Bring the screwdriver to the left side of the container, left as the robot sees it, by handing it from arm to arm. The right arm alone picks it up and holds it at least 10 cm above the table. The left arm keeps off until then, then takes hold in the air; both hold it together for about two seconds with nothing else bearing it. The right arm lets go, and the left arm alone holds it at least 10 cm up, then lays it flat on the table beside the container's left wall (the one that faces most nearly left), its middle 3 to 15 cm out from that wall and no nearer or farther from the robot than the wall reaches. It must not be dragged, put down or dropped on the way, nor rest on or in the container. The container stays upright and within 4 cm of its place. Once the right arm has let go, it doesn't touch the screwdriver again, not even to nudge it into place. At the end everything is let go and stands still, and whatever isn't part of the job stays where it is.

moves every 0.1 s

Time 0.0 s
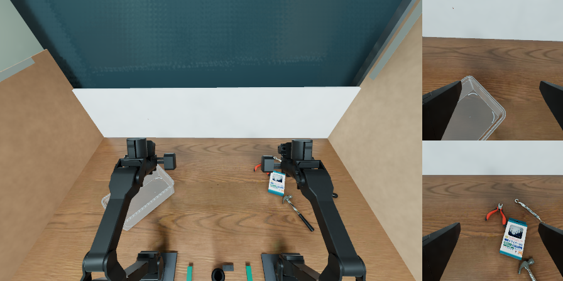C547 R568644356502565576600500497087 L441640358499564577600500501086

R511506499500503499500
R521511499499506499500
R534517498497508497500
R540520497496508494500
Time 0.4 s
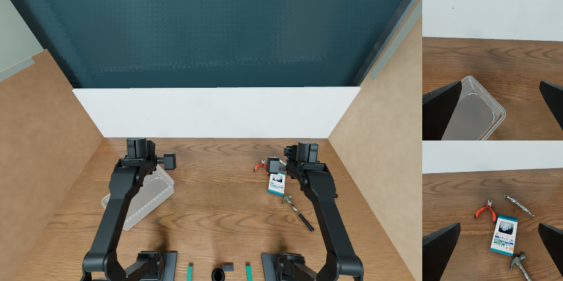C547 R575648355508566575599499490087 L441640358499564577600500501086

R549527496492505489500
R554530496488502485500
R558532495482495483495
R557533495477490481495
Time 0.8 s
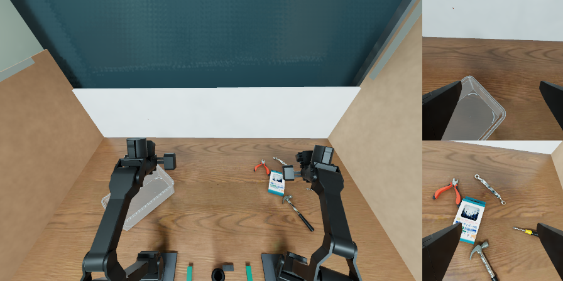C547 R599662353522576560597477493081 L441640358499564577600500501086

R555532495474483482495
R552532495472478484500
R548530495472474488494
R543529496472471491500
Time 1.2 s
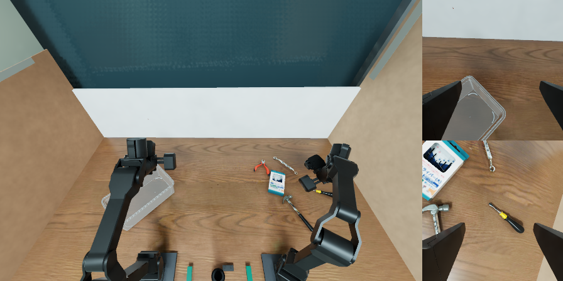C547 R619675350521591536587466536075 L441640358499564577600500501086

R539527496474469495495
R537528496476468498500
R533527497478467501495
R531527497480467504500
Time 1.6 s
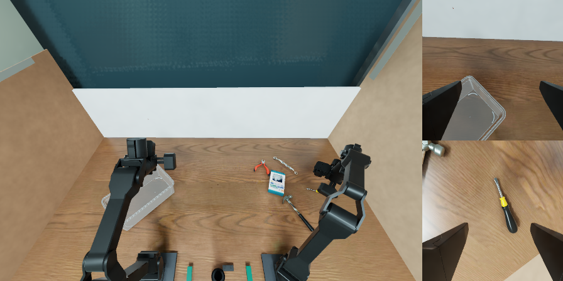C547 R632685349510598516564481574069 L441640358499564577600500501086

R527528497484471506494
R523528497486475507500
R516527498491485506500
R509525499494493505500
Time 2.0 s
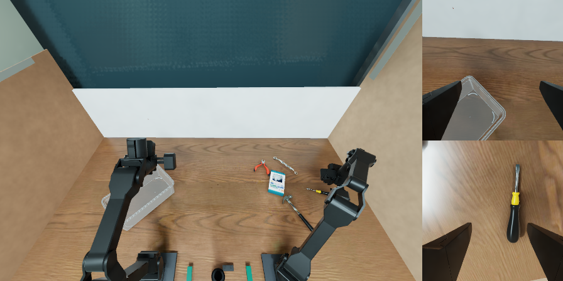C547 R641697347496600498535503594061 L441640358499564577600500501086

R504514499497498502500
R502503501
hold
hold
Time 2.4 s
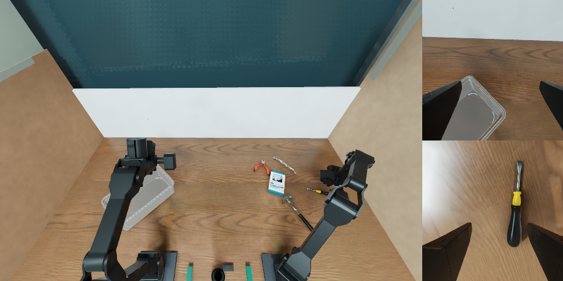C547 R641700347495600497534505594061 L441640358499564577600500501086

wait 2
R503505505
R506509510
R507516514
R507520515
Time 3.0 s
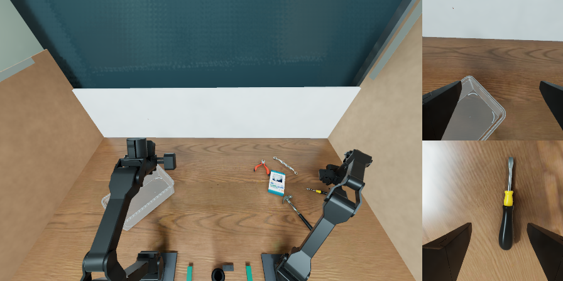C547 R644704351495600497534505594061 L441640358499564577600500501086

R506523512500500500489
R504525508500499500489
R502523504500499500491
R501520502
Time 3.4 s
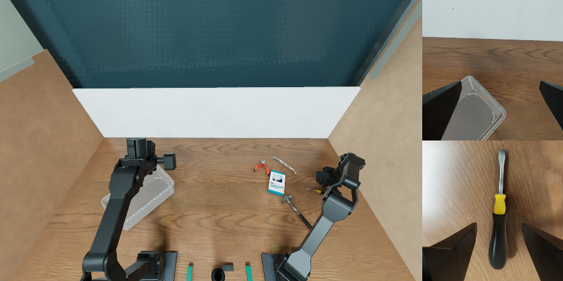C547 R645713354495600497533505594046 L441640358499564577600500501086

R500514501500500500494
R500511499
R500506499500500501460
R500502500500500500460
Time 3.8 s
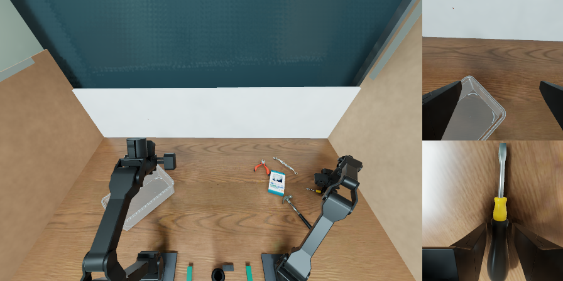C547 R645717354495600497533505594023 L441640358499564577600500501086

R500500500500500500473
R500500500500500500484
R500500500500500500484
R500500500500500500484
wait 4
R500489500
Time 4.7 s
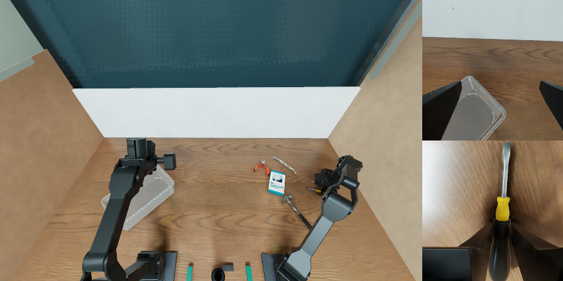C547 R645717354495600496533505594017 L441640358499564577600500501086

R499477500
R495463500501499500490
R491455499
R481448498503502497490
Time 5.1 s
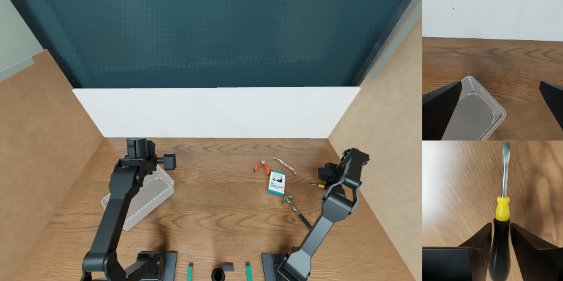C547 R643702354496600497533504594017 L441640358499564577600500501086

R472443497505505496490
R460446496511516495490
R453449495515526495490
R447458495519533499490 L507503495500502500500
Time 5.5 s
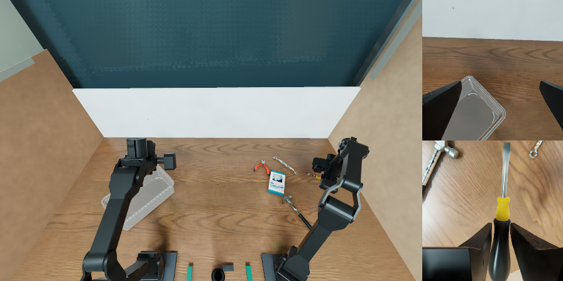C547 R627680353505599512555487582017 L441641358499564577600500501086

R446464496522534503490 L514506489500504499500
R444471494523533509490 L522509483501507498500
R442474494523532513490 L526510480502508497500
R438478494522529519490 L533513475504509493494
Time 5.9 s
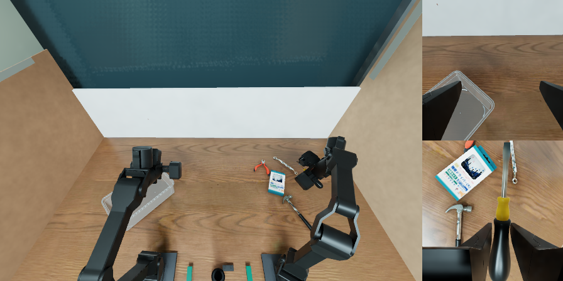C547 R607669351508594535584475548017 L448644352506563577600499493086

R434480494522526523490 L537514473505509490494
R432482493519521526490 L540516471506510484500
R431484493516517528490 L542515471506510480500
R430487492510510529490 L541514473506510477494
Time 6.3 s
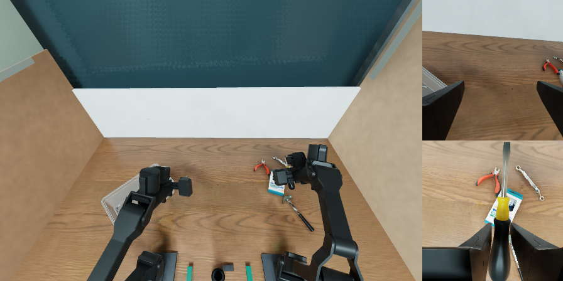C547 R580661349495582557599497513017 L464650341528553580596480479080

R429489492507505529490 L539513475505509475494
R429491491502501527490 L535511478503509474495
R428492491500496525490 L533511480502510474500
R428493491497492521490 L530508483501510474494
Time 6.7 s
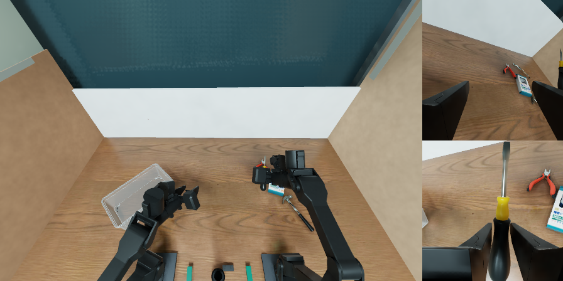C547 R548657346466572561593536510017 L479655331556533576577446466069

R429496491494490518490 L529508484499510474500
R431497491493488513490 L527506486498511476495
R433497491493486510490 L526506488497511477500
R442498492495486506490 L523504492497510481495
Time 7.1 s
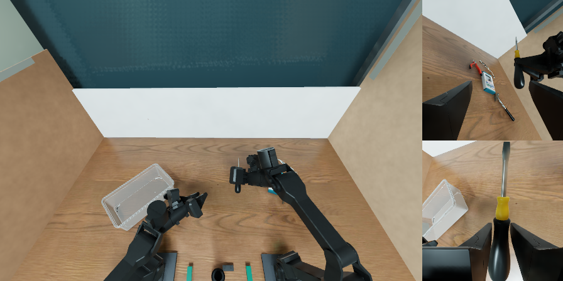C547 R521656343445569547583552520017 L490658325574513566550423460063

R450499493497487504490 L521503494497509484500
R463499496498490502490 L517502498498507490495
R471500497499492500490 L516502499499506493500
R486500498499496500490 L509501500499504496500
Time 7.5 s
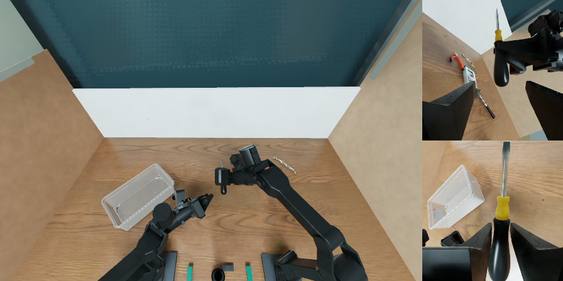C547 R508656341438569538579555529017 L496659325580505559536417458055

R495501499 L503500500
hold
hold
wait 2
L508501503
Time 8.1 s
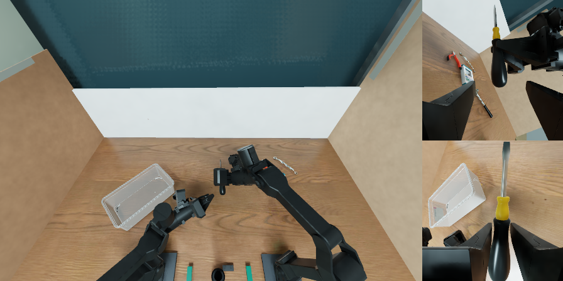C547 R506656341438569537578555530017 L497659325582504558534416458056

L515502506499501499500
L520502510497502498500
L521501512495502498500
L519501512496502498492
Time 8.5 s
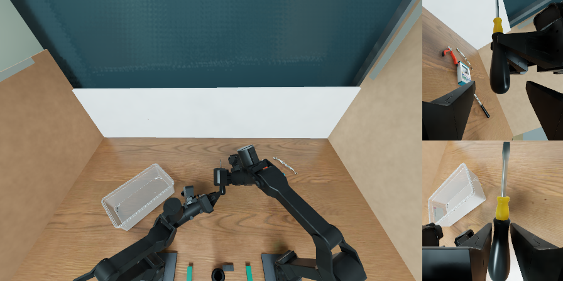C547 R506656341438569537578555530017 L505660328583505555532414460056

L517501510498501498492
L512500508499500499494
L510500506
L504500504500500500460
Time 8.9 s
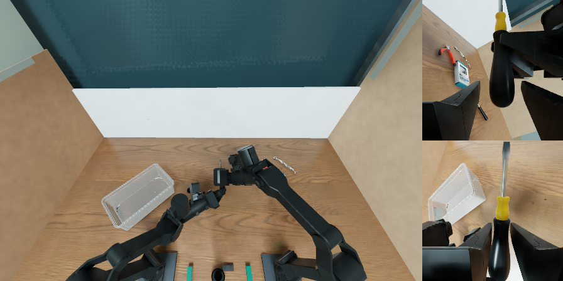C547 R506656341438569537578555530017 L510660331584505555530412462045

L502499501500501500460
L500500500500500500469
L500499500500500499479
L500499500500500499479
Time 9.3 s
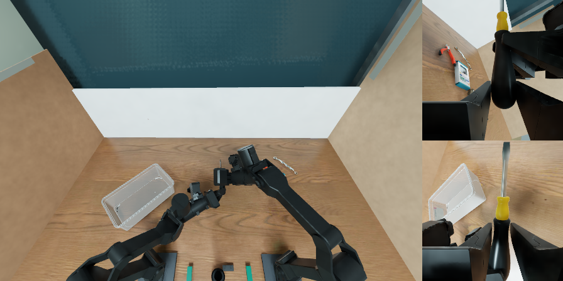C547 R506656341438569537578555530017 L510661331584506555530412463022

L500499500500500500479
hold
hold
hold
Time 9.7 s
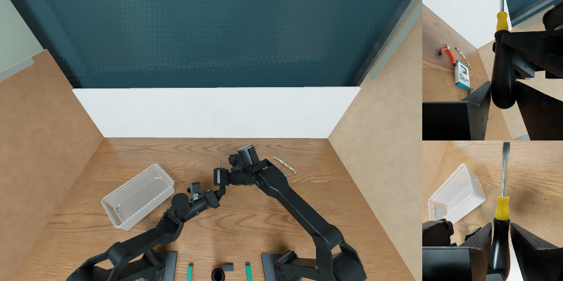C547 R506656341438569537578555530017 L510661331584506555531412463022

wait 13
R501500500500500500540
R500500499500500500540
R500499500500501500535
R500499500500500500513
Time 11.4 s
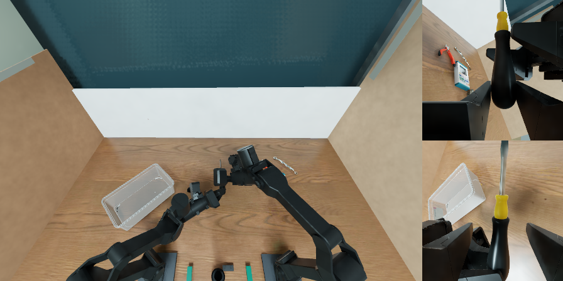C547 R506656341438569537578555530059 L510660331584505555530412462022

hold
R500499500
R504494500501501500500
R508489500501502500500
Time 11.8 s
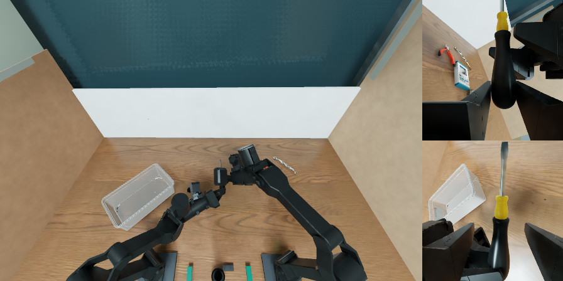C547 R507655341438569538578555529056 L510660331584505555530412462022

R513482500503503499500
R516478500504503498500
R519473501506504497500 L490500504500497500490
R521470501508504496500 L481501507500494501490
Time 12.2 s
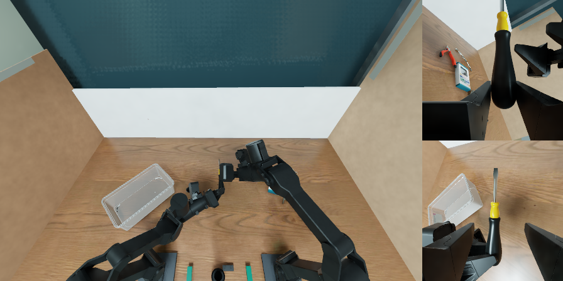C547 R514645342442568545581550529056 L508660332582505557531412463022

R523469500509504495500 L467502510501489503490
R523470500509503495500 L458502510502487505490
R519473500506503496500 L445502507503483510490
R516476500504503497500 L437503503503481514490
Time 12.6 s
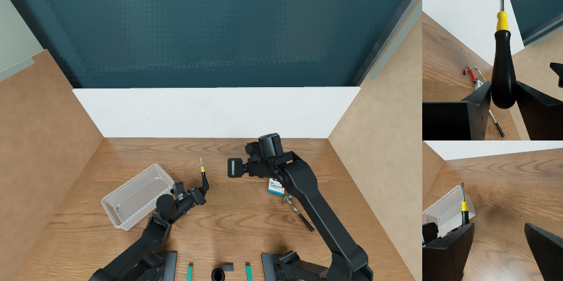C547 R521635342448566554585543531056 L493660336571509570543416467022

R513482500503503498500 L431506498502479519490
R511486500502503499500 L429507493502479522490
R506493500 L430506489500478525490
R502497500 L432505486497478526490
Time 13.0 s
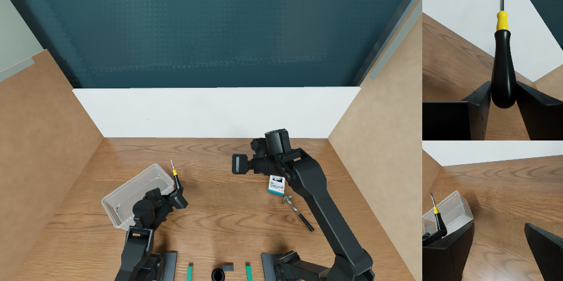C547 R525629342451565558587541528056 L461663334538526589577437486022

L434505483494479526490
L435506481491479525490
L437507479488480523490
L437506478485481522490
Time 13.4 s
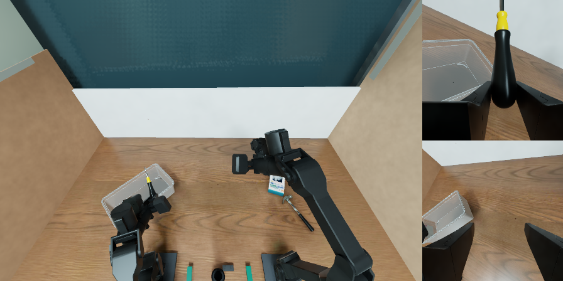C547 R525629342451565557587541528056 L434665326500544590593467517022

L436508475481483521490
L436509473479484519490
L435510470477488515490
L435510469475491512490
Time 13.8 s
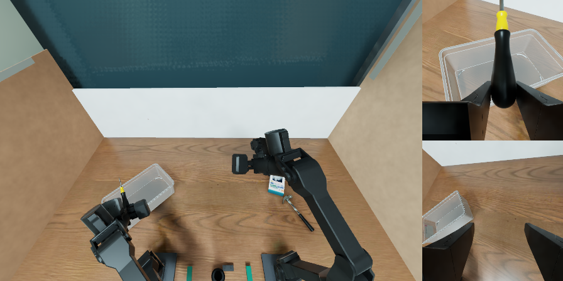C547 R525629342451565558587541528056 L408668315470564570592500540022

L436512468475497507490
L438513467476502503490
L440517466479507498490
L441518466482511496490
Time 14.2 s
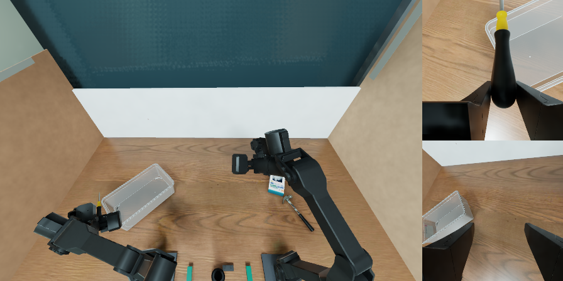C547 R525629342451565558587541528056 L383674302471583547593514533022

L446525467487511491490
L450529469491510488490
L465536477496504488490
L477538484499499490490
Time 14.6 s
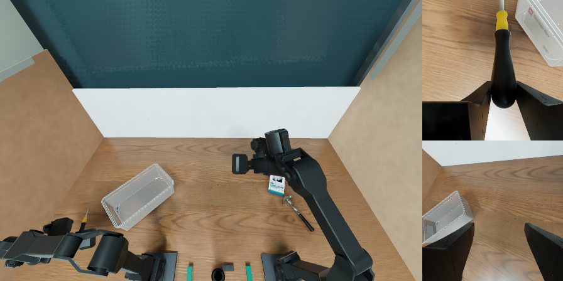C547 R525629342451565558587541528056 L366687292488591540597502523022

L490534493500497494490
L496528498
L500515501
L500505500
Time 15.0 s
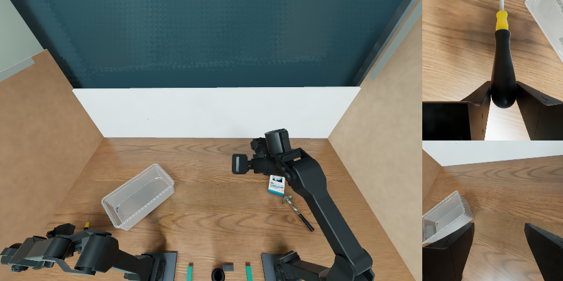C547 R525629342451565558587541528056 L364696291491591540597499525022

hold
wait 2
L497505504500501500490
L495510509500503500490
L492516512
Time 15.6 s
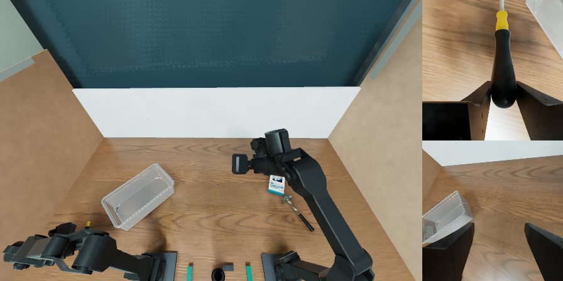C547 R525629342451565558587541528056 L363699293492591540597499523022

L490519513
L490524514
L491527514500499501490
L493527511
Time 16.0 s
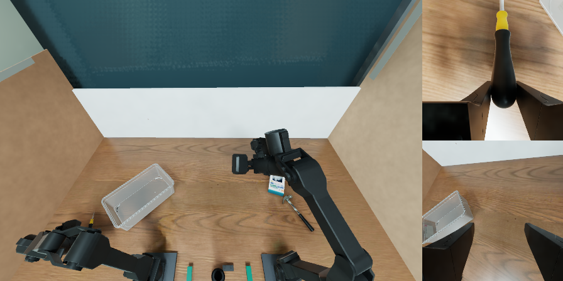C547 R525629342451565558587541528056 L359708299491591540597500523022

L495525508
L497518504
L499513502
L500508501
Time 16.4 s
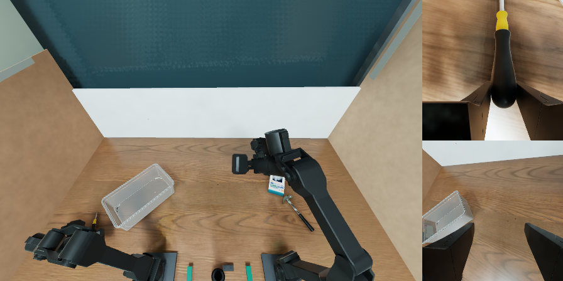C547 R525629342451565558587541528056 L358715300491591540597500523022

L501506500
L501504500
L501503500
hold
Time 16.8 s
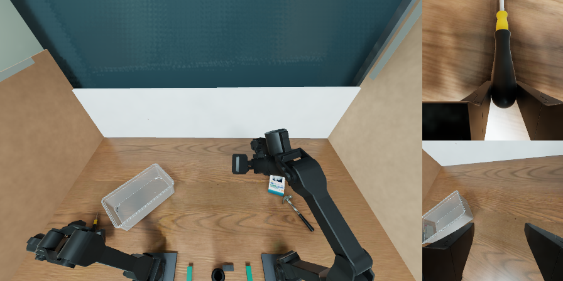C547 R525629342451565558587541528056 L358716300491591540597500523022

hold
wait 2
L500500499500500500523
L500500499500500500523
L500500500500500500522
